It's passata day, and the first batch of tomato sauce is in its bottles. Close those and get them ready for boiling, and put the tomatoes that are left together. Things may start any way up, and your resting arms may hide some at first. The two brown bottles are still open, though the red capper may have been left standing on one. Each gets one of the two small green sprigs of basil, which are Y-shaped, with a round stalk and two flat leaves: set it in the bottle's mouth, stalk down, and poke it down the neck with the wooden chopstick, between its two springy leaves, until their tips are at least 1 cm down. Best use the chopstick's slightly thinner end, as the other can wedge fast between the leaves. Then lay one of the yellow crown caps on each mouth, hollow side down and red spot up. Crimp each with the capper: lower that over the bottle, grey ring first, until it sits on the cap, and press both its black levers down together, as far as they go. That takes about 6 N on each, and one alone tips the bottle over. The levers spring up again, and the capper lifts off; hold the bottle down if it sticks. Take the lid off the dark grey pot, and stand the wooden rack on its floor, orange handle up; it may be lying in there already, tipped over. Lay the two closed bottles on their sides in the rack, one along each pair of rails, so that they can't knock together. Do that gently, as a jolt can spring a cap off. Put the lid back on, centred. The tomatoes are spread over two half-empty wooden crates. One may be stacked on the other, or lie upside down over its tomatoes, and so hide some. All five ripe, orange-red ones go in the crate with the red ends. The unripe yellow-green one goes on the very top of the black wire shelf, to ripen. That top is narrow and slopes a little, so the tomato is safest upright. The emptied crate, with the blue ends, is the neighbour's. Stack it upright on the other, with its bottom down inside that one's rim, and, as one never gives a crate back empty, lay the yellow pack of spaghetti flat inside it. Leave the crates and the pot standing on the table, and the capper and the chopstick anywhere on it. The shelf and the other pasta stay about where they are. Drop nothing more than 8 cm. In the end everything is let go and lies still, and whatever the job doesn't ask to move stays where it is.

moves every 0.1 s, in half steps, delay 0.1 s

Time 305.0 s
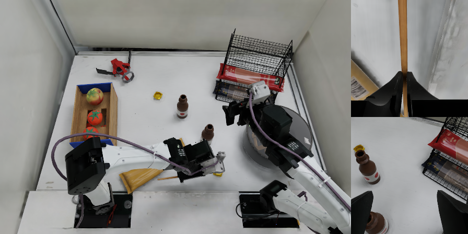C561 R548669358464517592593501537079 L511720310534594509511505401006

L468538487495502518495
L468538487495500518495
L469538485495500518495
L469538485495500518495
L468538487495500518495
L468538487495502518495
L468538487495502518495
L469538485495500518495
L469538485495500518495
L468538487495500518495
L468538487495500518495
L468538487495502518495
L469538485495502518495
L469538485495500518495
L468538487495500518495
L469538485495500518495
L468538487495500518495
L468538487495500518495
L469538485495502518495
L469538485495502518495
L468544487495500518495
L468550487495500518495
L468554487495500518495
L466558489495500518495
L466556489495500518495
L468554490496500517495
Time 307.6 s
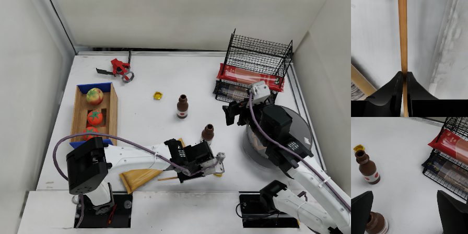C561 R548669358464517592593501537079 L511723310533594509511505401006

L468554490496500517495
L468556490496500517495
L468558490495500518495
L468558490495500518495
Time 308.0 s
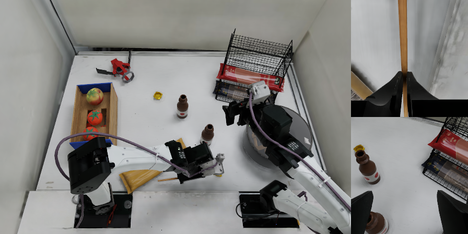C561 R548669358464517592593501537079 L511725310534594509511505401006

L468554490495500518495
L465552490496500517495
L465552490496500517495
L464550489496500517495
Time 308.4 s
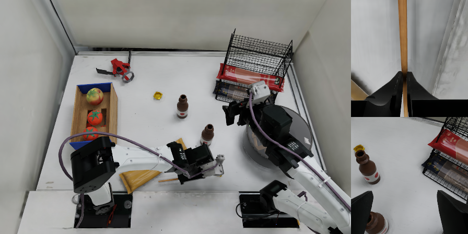C561 R548669358464517592593501537079 L512728310533594509511505401006

L464552489495500518495
L465554490495500518495
L464552489495500518495
L462552488495500518495
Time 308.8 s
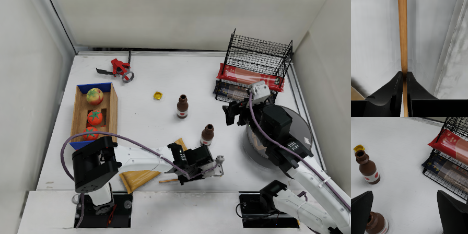C561 R548669358464517592593501537079 L512730310533594509511505401006

L462548488496500517495
L462546488495500518495
L459544489495500518495
L458544487493500520495
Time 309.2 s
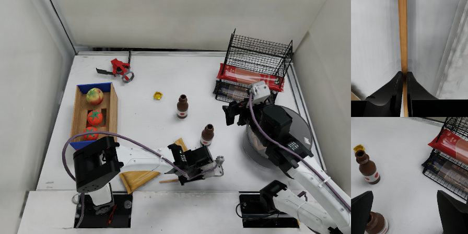C561 R548669358464517592593501537079 L513731310535593509511506401006

L458544487493500520495
L456544486493500520495
L456542486493500520495
L456542486493500520495
L500500500500500500495
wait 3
